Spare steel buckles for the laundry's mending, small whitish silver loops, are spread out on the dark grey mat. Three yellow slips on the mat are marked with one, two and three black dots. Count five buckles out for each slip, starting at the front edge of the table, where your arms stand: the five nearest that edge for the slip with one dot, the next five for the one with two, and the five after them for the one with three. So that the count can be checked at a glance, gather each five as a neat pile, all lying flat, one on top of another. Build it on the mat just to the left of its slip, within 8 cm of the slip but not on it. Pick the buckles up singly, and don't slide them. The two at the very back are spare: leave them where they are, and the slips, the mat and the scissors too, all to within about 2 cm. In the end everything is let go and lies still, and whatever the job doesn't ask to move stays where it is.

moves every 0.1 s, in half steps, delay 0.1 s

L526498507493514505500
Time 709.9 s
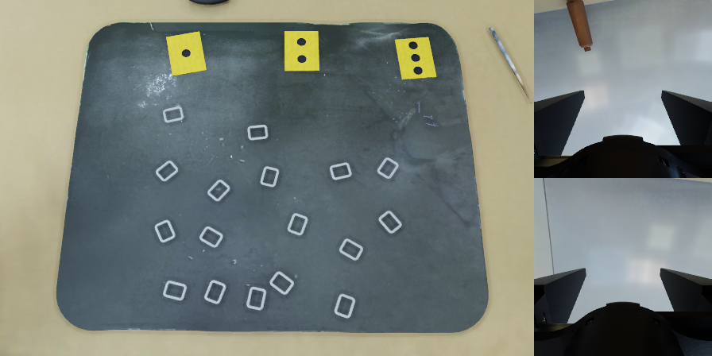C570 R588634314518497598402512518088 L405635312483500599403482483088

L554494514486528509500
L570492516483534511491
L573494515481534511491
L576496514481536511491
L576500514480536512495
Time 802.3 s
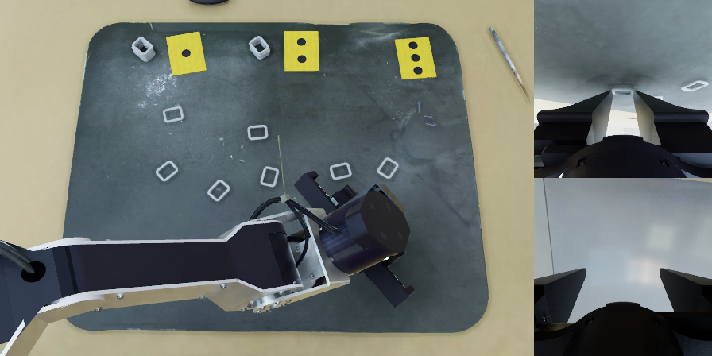C570 R588634314518497598402512518088 L534673301556571543440499580024

L471452552
L465468559501500498500
L463476559
L461484559
L458490559
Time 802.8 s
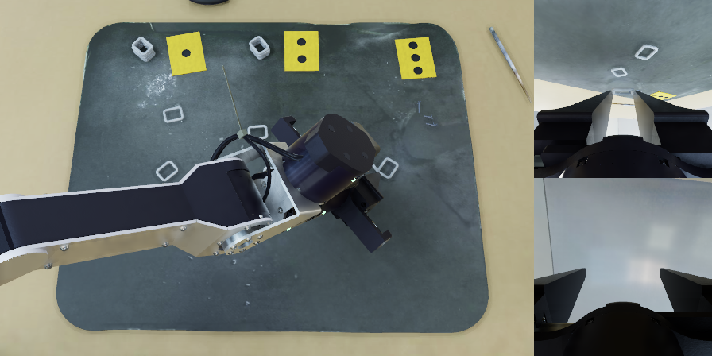C570 R588634314518497598402512518088 L527664314558569543441499581024

L459494558498500499500
L458494559
L458496559
L458500559
L459502558500500500500
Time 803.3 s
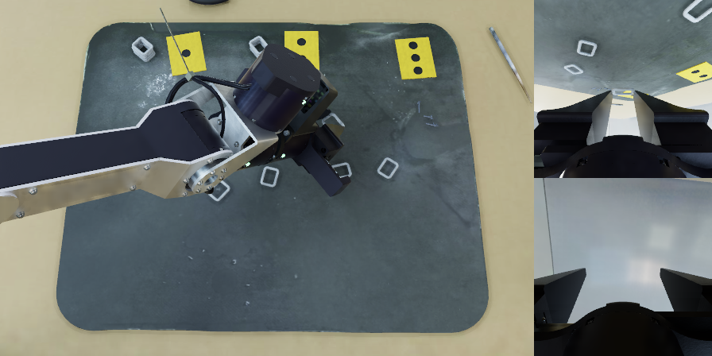C570 R588634314518497598402512518088 L517664330558570542442500581024

L461504559
L461508559
L462510557500500500500
L476506537
L479506532
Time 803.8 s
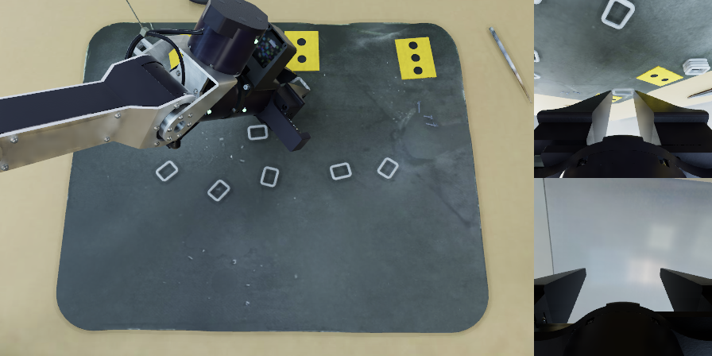C570 R588634314518497598402512518088 L508666341558570542442500581024

L483506529
L483506529
L484506528
L487504520
L490504515
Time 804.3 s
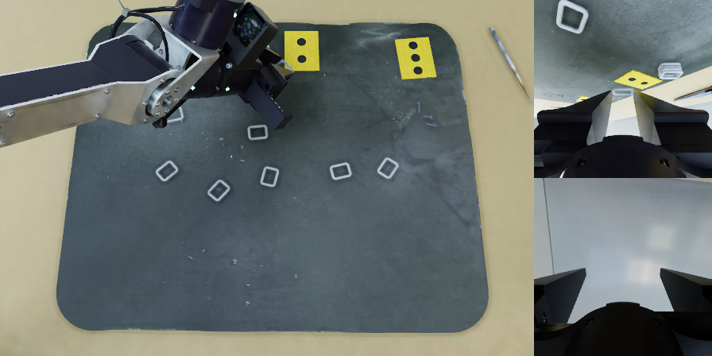C570 R588634314518497598402512518088 L504667348558570542442500581024

L491504513
L494502512
L493502514
L493502514
L494502508
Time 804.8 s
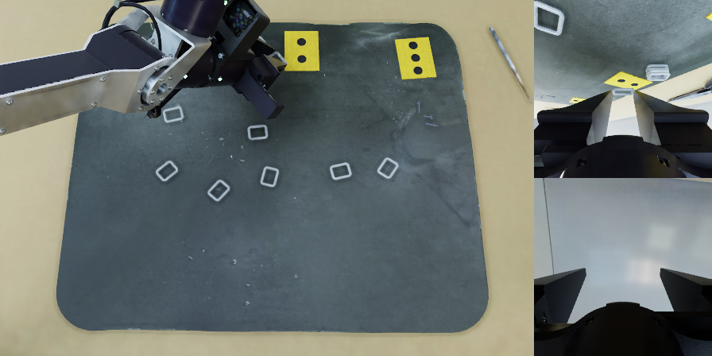C570 R588634314518497598402512518088 L502668351558570542442500581024

hold
hold
hold
hold
hold
hold
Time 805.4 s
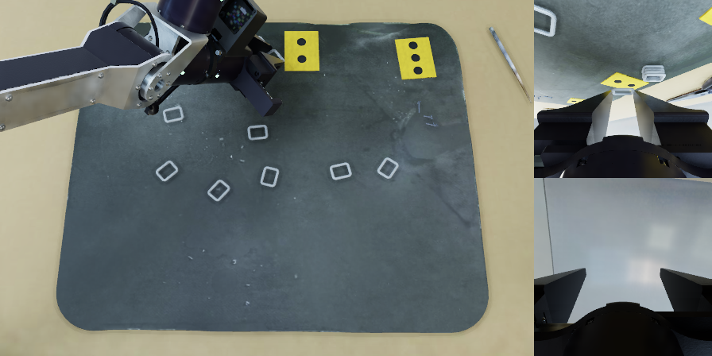C570 R588634314518497598402512518088 L502668351558570541442500581024

L489502521
L476506542
L474512547
L479518536
L491518518498500499507
L496516507
